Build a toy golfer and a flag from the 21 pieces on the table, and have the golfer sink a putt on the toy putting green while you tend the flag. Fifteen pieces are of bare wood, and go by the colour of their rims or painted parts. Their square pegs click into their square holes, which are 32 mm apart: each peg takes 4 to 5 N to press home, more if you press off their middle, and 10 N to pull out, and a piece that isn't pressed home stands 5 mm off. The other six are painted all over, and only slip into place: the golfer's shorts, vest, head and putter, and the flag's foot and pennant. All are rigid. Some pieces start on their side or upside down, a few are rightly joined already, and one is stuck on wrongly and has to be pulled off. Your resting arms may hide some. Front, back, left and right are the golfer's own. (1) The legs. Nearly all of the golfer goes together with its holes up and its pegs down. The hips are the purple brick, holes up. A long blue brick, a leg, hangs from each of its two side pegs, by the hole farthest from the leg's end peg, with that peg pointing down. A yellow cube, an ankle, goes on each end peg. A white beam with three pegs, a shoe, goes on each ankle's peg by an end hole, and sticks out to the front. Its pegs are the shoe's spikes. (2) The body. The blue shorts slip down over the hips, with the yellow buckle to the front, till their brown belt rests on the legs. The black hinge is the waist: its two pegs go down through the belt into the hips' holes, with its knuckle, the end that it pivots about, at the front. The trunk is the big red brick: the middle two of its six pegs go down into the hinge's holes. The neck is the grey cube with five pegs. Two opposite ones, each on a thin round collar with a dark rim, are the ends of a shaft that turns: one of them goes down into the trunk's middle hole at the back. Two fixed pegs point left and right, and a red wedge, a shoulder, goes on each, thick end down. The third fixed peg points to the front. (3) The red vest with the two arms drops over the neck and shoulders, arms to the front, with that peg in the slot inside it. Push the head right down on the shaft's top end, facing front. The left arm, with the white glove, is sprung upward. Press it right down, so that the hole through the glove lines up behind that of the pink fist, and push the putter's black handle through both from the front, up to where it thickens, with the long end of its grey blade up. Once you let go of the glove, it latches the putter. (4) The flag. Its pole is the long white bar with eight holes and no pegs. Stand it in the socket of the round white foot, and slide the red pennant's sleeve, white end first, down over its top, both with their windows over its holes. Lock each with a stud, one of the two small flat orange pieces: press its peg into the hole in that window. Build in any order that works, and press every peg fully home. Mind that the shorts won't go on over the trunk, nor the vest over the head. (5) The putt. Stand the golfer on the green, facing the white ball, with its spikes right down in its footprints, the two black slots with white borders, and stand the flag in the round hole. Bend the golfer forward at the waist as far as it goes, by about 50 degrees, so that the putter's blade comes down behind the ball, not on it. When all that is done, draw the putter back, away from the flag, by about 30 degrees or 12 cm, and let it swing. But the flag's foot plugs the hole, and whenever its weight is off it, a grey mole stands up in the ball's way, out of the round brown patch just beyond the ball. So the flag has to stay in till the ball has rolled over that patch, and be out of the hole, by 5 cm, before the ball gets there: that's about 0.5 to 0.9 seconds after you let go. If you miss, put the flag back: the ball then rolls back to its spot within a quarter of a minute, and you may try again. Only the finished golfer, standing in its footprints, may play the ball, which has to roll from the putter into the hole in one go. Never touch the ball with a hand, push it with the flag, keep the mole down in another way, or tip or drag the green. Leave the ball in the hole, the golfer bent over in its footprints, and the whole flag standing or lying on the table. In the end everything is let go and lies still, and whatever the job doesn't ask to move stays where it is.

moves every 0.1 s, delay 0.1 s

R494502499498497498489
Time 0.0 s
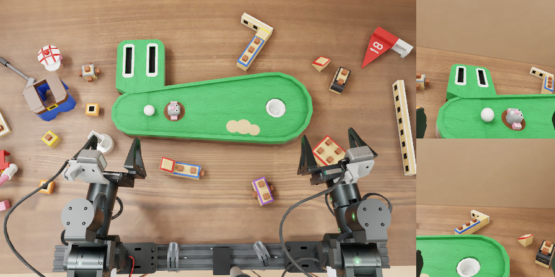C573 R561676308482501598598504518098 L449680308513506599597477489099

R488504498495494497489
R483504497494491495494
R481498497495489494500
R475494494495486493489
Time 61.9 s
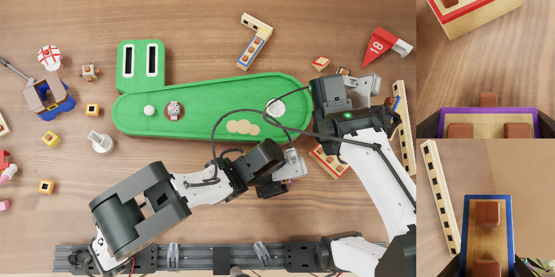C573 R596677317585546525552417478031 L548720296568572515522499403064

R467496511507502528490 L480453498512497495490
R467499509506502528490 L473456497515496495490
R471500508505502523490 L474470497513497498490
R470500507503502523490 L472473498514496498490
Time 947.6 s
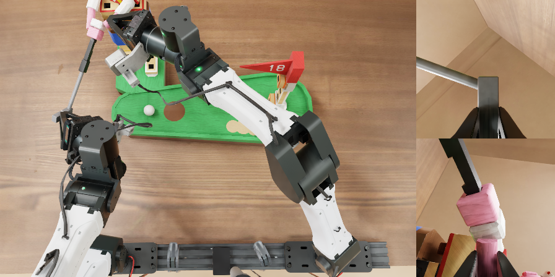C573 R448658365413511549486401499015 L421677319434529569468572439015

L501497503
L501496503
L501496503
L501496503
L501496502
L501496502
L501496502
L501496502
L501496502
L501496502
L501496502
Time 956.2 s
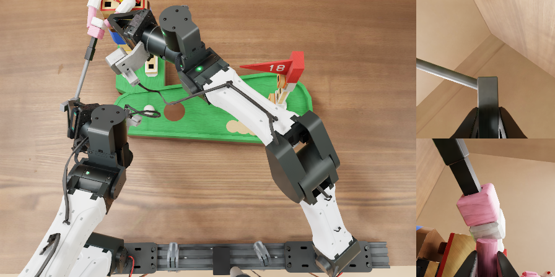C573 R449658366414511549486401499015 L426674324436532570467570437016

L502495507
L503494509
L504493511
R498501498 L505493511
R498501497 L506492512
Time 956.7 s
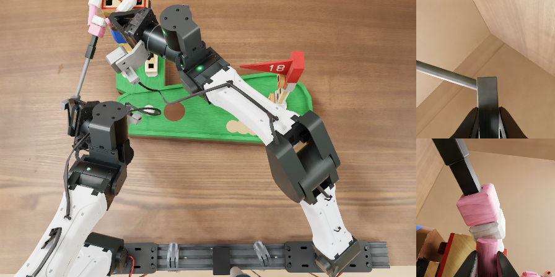C573 R449658367415511551487401499015 L426674326435533569467569436016

R497502496 L507491512
R496502495 L507491510
R494503493499497499500 L507491511
R494503492499497499500 L508490512
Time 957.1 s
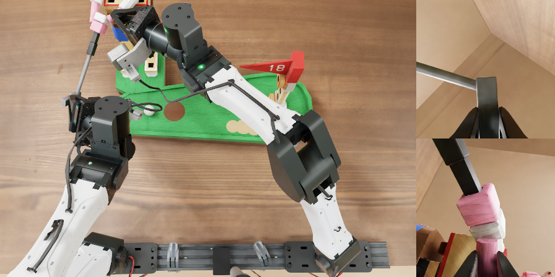C573 R450657368415511552487401499015 L426673327434533568467568435017

R493502492500496500500 L508490512
R493502491500496500500 L500500500500500500500
R491504489499496499500 L500500500
R491505489499495499500
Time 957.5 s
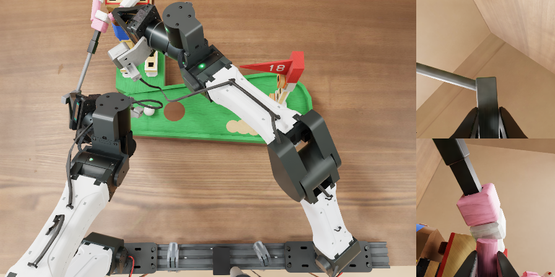C573 R451657368416510553487401499015 L426673328434533568467568435017

R491504489500495499500
R491504489500495499500
R491504489499495499500 L499500499
R491504489499495499500 L498500497499501500500
R491504489500495500500 L499499500
R491503489500495500500 L501498503
R491505489499496499500 L501497505
R491505489499496499500 L502496508
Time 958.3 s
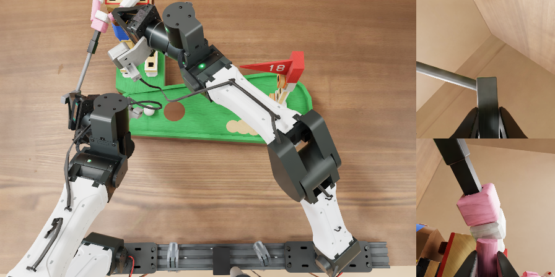C573 R451657368416510553487401499015 L426672328435533568467568435017

R491505489499496499500 L502496508
R491505489499495499500 L502496507
R491505489499495499500 L502496505
R491504489500495499500 L502497504
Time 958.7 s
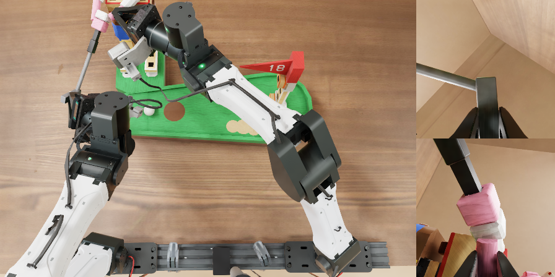C573 R451657369416510553487401499015 L426673328434534568466567434017

R491504488500495499500 L502497504
R491504488499495499500 L502497504
R491505488499495499500 L502497504
R491504489499495499500 L502497504
R491504489499495499500 L502497504
R491504489500495500500 L502497504
R491503488500495500500 L502497504
R491505488499495499500 L502497504
R491505488499495499500 L502497504
R491505489499495499500 L502497504
R491505488499495499500 L502497504
R491504488500495499500 L502497504
R491505489499495499500 L502497504
R491505489499495499500 L502497504
R491505489499495499500 L502497504
R491504489500495499500 L502497504
R491504489500495499500 L502497504
R491504488499495499500 L502497504
R491505488499495499500 L502497504
R491504489499495499500 L502497504
R491504489500495499500 L502497504
R491503489500495500500 L502497504
R491504489499495500500 L502497504
R491505488499495499500 L502497504
R491505488499495499500 L502497504
R491505489499495499500 L500498502
R491505489499495499500 L499500499
R491504489500495499500 L498501498
R491504489500495499500 L499500500
R491504488499495499500 L501499503
R491505488499495499500 L502498505
R491504489499495499500 L503497507
R491504488499495499500 L503497507
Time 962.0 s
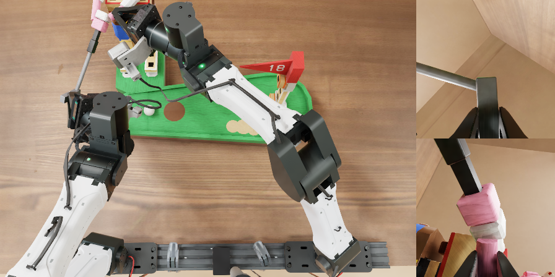C573 R451657369416510553487401499015 L426672328435534568466567434017

R491503489500495500500 L503496507
R491503488500495500500 L503497505
R491505488499495499500 L502497504
R491505488499495499500 L502497504
R491505488499495499500 L503497504
R491505488499495499500 L503497504
R491505488499495499500 L503497504
R491505488499495499500 L503497504
R491505488499495499500 L503497504
R491504489500495499500 L502497504
R491504489500495499500 L502497504
R491504489500495500500 L502497504
R492503490500495500500 L503497504
R492505489499495499500 L503497504
R492505489499495499500 L501499502500501500500
R492504489499495499500 L500500500
R492504489500495500500 L499501498
R492503489500495500500 L500500500
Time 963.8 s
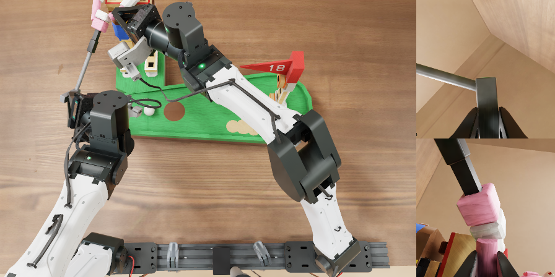C573 R451657369416510553487401499015 L426672329435534568466567434017

R492505489499495499500 L502500503
R492505489499495499500 L503499505
R492504489499495499500 L504498507
R492504490500495499500 L504498507
R492503490500495500500 L504497507
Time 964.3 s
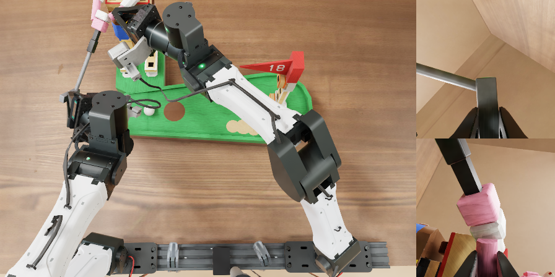C573 R451657369416510553487401499015 L425672329434534567466566433017

R492503490500495500500 L504498506
R492504490499495499500 L503498505
R492504489499495499500 L503498505
R492503490500495500500 L503498505
R491503490500495500500 L503498505
R492504490499495499500 L503498505
R492505489499495499500 L503498505
R492503490500495500500 L503498505
R492503490500495500500 L503498505
R492504489499495499500 L503498505
R492505489499495499500 L502499502
R492503490500495500500 L501501500
R492503490500495500500 L499502498
R492505489499495499500 L499502498
R492504489499495499500 L501501500
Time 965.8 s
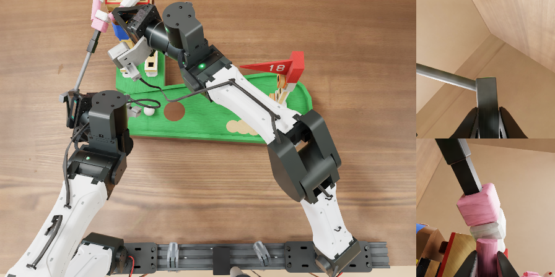C573 R451657368415511552487401499015 L426672329435534568466567434017

R493504491499496499500 L501501503
L501502504498498502500
L501500505498497502500
L500499504499497502500
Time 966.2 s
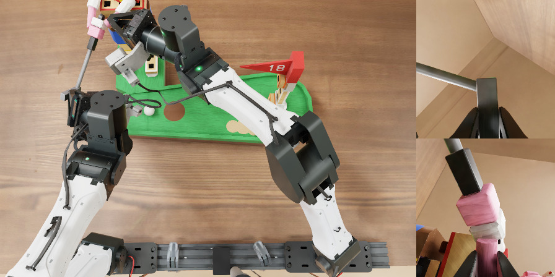C573 R448658366414512550485401498015 L426672330436534569466567435017

L500499503
L500499502
L499499501
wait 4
L500500499
L500500498500500500500
L500500498
L500500498
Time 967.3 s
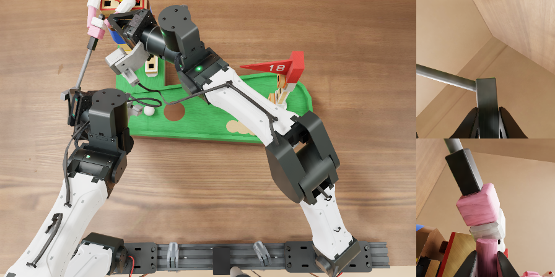C573 R449658366414512550485401498015 L426672330436534569466567434017

L499501498
L499501498
L499502498
L499502499
L499502499
L499502499
R500499501500500501528 L499502499
R500499501500500500528 L499502499
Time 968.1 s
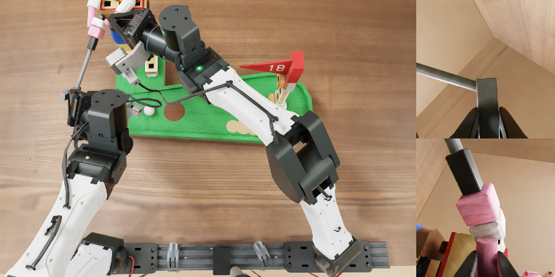C573 R448659365413512548485401499026 L427671330437535569465568435017

R501498503501501500516 L498502498
R503494506503503501500 L497502497
R504492508503505501500 L497502497
R504493509503505501500 L497502497
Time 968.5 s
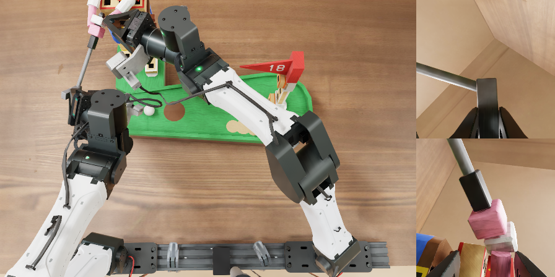C573 R448660363412514545484401501042 L427671330438535570465568435017

R504492509503505501500 L497502497
R504491510503505501500 L497502497
R504491510503505501500 L497502497
R504490510504506501500 L497502497
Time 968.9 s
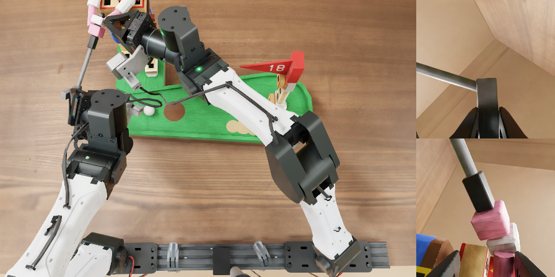C573 R448661363412515545484401502042 L427671330438535570465568435017

R504489510504506502500 L498502497
R505490510504506502500 L498502497
R505490510504506502500 L498502498
R505490511504506501500 L498502498
R505490511504506501500 L498502498
R505489511504506502500 L498502498
R505489511504506502500 L498502498
R505489511504506502500 L498502498
R505489511504506502500 L499502498
R505489511504506502500 L499502499
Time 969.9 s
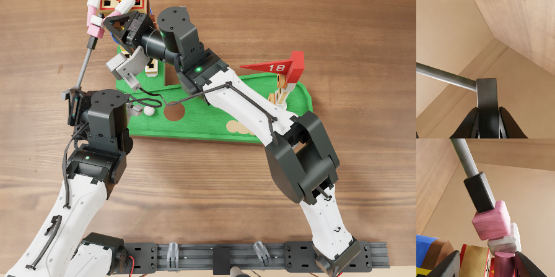C573 R447661363412515544484401502042 L426672330437534569466568435017

R505489511504506501500
R505489511504506501500
R505489510504505502500
R505489510504505502500
R505490510504505501500
R505490510504505501500
R505490510504505501500
R505490510504505501500 L500501500500500500527
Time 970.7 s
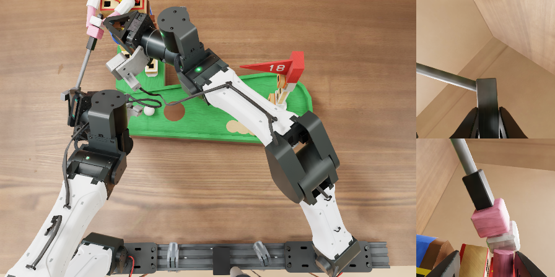C573 R447661363412515544484401502042 L426672329436534569466568435017

R505489510504505501500 L500501500500500500527
R505489510504505501500 L500499500500500500513
R505490510504505501500 L501498501
R505489510504505501500 L501498501
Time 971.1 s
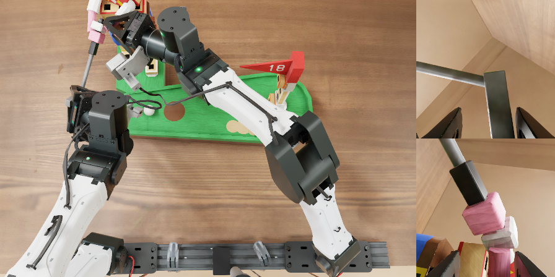C573 R447661363412515544484401502042 L426673329436535569465566434043

R505489510504505502500 L500497501
R519486508505506502500 L509493492501499499500
R534483505505507502500 L517489482501499498500
R543476497503508502500 L518477479506497494500
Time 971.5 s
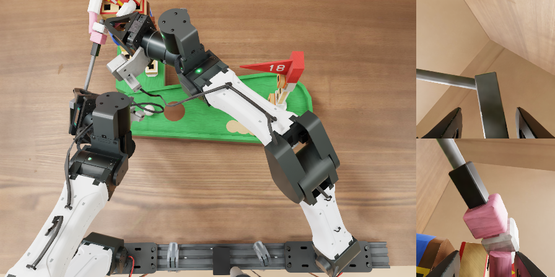C573 R448664361411516544484401502042 L430676326438540568461559429043

R549462493503509503500 L514464481512494491500
R539458500504509504500 L508463492515493490500
R537454497503510506500 L503463497515492486500
R538454491501511506500 L500466496512492484500
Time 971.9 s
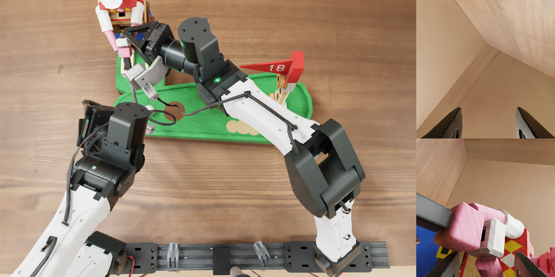C573 R459661357413518546483402506042 L433671320438542566465561429043

R542454488499512506500 L502465497512494481500
R545450488499513507507 L502465499513494479500
R546453488499513507507 L501466499512494478500
R546458487498513507500 L500467498511493477500
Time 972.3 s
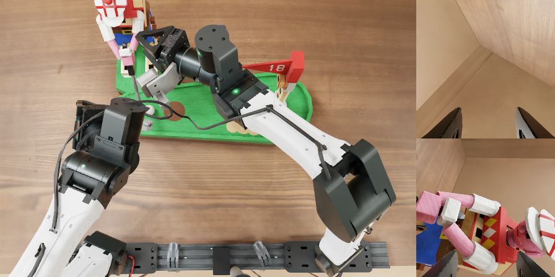C573 R469654349415519549486402513049 L434665317441549564477566429043

R537466493499512506500 L500472500511494481500
R538470491498512506500 L501472501510494481500
R541474488497513507500 L501472499508494480500
R545474484496514507500 L501469499509494478500
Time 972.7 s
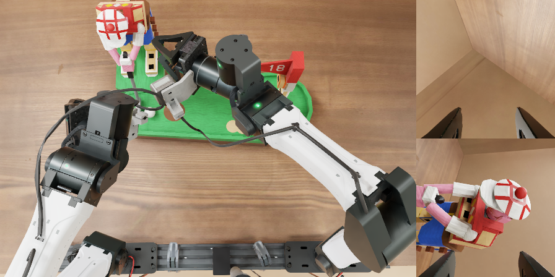C573 R477651342417520553490403521049 L433659315446556563491570429043

R547472485494516510500 L502468500508493475500
R548475485492519511500 L503469499506493472500
R545482490489521513500 L504464499508493470500
R541487494487522514500 L505462497509493468500
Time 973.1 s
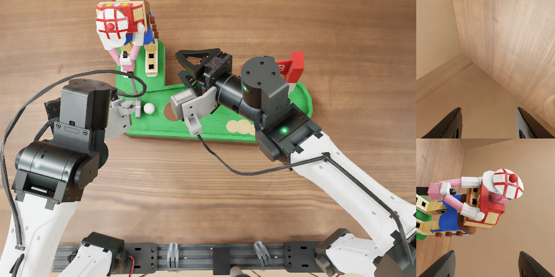C573 R489648333422520559500406533049 L432651313455567560511570430043

R537491497486522515500 L506462496509493468500
R536493498486523515500 L507463497509494468500
R537493498487524516500 L508472502507494468500
R538492497488524517500 L507478505505495469500
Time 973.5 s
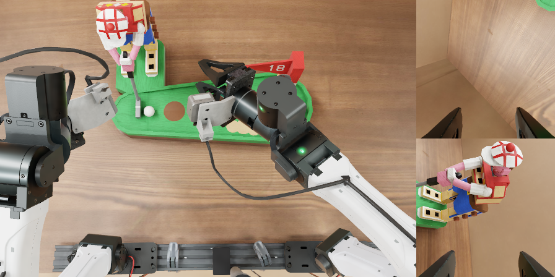C573 R498650330431524568518414548049 L431641310470575559536567435043

R539493497488524518500 L507492513502495469500
R540494497489525518500 L506501520501496469500
R540496496489525519500 L506509524500496469500
R541497496490525519500 L506511525499496469500
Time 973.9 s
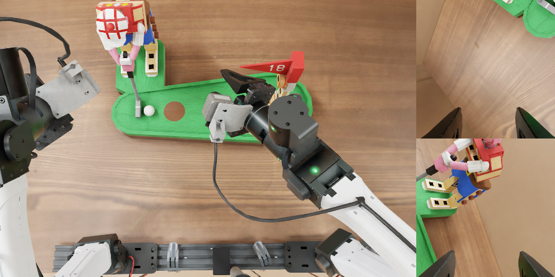C573 R506653326440526576536425555049 L429643314485582555555553436043

R542498496491525520500 L506510526499496469500
R542498496492525520500 L504509527499495470500
R542499495492526520500 L504509527499495470500
R542500495493526520500 L503508527499495470500
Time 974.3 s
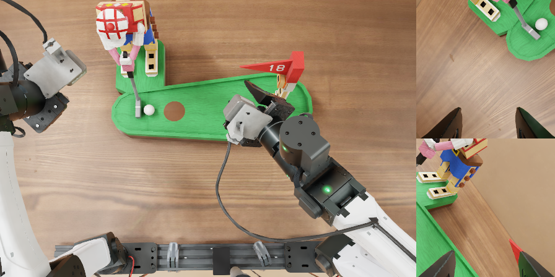C573 R517658322453528583561442554049 L428652322508588547572527437043

R542500495495526521500 L503507528499495470500
R543502494495526521500 L502507528499494471500
R542504495496526521500 L502507528499494471500
R542504496497526521500 L501507528498494471500
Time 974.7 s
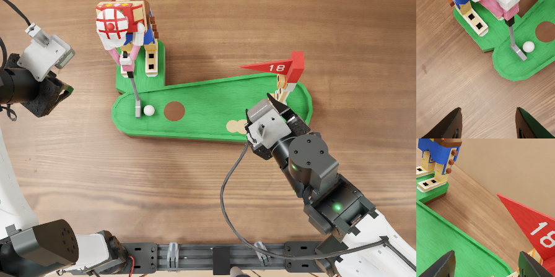C573 R527663319465529589580460544049 L427660330530586542580502440043

R539512503498527520500 L501506529499494473500
R536519510498527519500 L501505530500494475500
R528512511499522514500 L502498522502495482500
R525514514501520514500 L506498520503496486500
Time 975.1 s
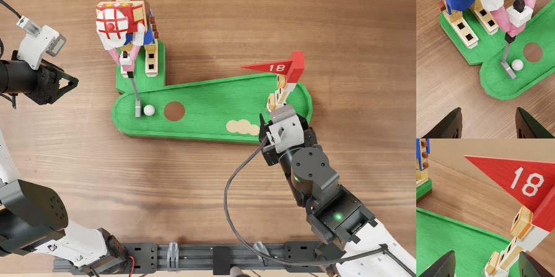C573 R533670318476530592592476531049 L427667336546580538581481444043

R524518518503520515500 L511501519504497489500
R523518516501518511500 L512504516502497490500
R523519514500516509500 L509504508499497491500
R522511514503515509500 L506498505499498493500
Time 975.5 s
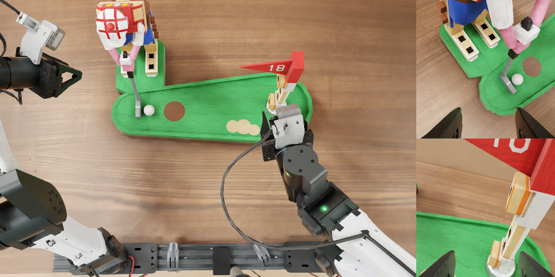C573 R536680322485530594598489519049 L429669340551576541580476446043

R522511513503515508500 L502495505501498495500
R520510511502513506500 L501495505501498496500
R519504512503512505500 L501495505501498496500
R518499513504510504500 L501494505501498496500
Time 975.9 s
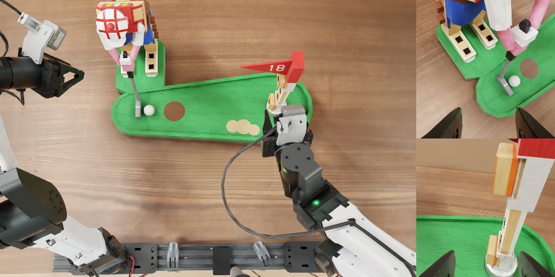C573 R538687325489530595599497512049 L429668340551575542580475446043

R516498512504509503500 L500494505501498496500
R514497511503508502500 L500494505502499497500
R512497510503507501500 L500493505502499497500
R512495511504507502500 L500493505502499497500
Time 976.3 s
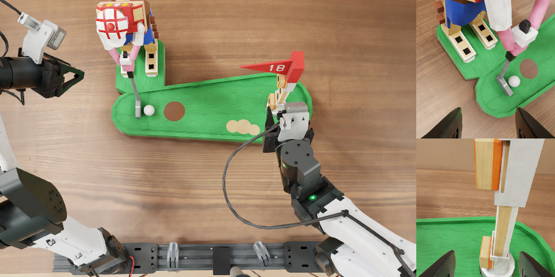C573 R540689328493530595600499508049 L429668340551575542581475446043

R512495511504506502500 L500493505502498497500
R511494508503506501500 L500493505502499497500
R510493506503505501500 L500493505502499497500
R509490505504505501500 L500493505502499497500
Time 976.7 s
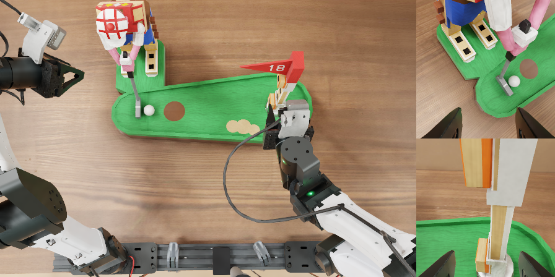C573 R541690329494530595600500506049 L429668340551575542581475446043

R509490505504505500500 L501493505502499497500
R509490504504505500500 L501493505502499497500
R509490504504505500500 L501493505502499497500
R509489504504505500500 L500493505502499497500
R509490504504505500500 L500493505502499497500
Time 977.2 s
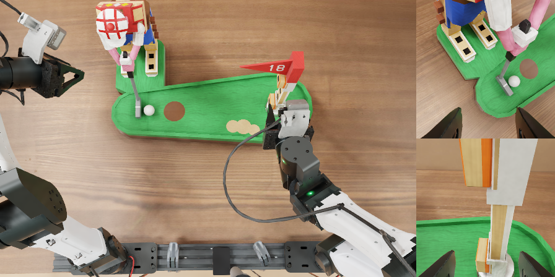C573 R541691329494530595600500507049 L430668340552575542580474446043

R509489505504505500500 L500493505502499497500
R509490504504505500500 L500494505501499498500
R509489504504505500500 L500494505
R509490504504505500500 L500494505
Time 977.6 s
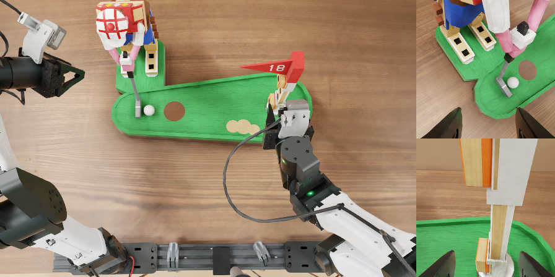C573 R541691329494530595600500507049 L430668341552574542580474446043

R509489504504505500500 L499494504
R509490504504505500500 L499493504
R509489504504505500500 L499493504
R509490504504505500500 L499493504
R509489504504505500500 L499493504
R509489504504505500500 L499493504
R509490504504505500500 L500495504
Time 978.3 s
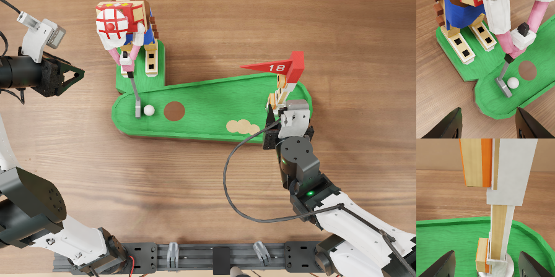C573 R541691329494530595600500507049 L430668341552574542580474446043

R509490504504505500500 L500496503
R509490504504505500500 L500496503
R509490504504505500500 L500496503
R509490504504505500500 L500496503
R509492504503505500500 L500496503
